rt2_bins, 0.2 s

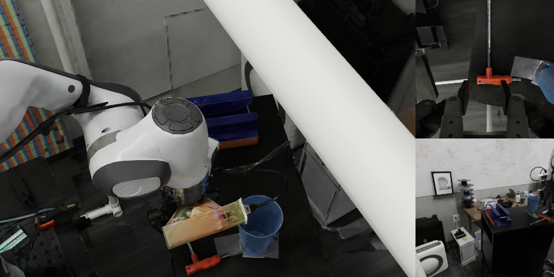R 397 -112 121, -2 -4 -100, 99 -10 -1, 40. Camera 244 -507 1035, 26 51 -82, 89 -45 0

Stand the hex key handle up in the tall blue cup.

0 128 127 122 128 128 128 142
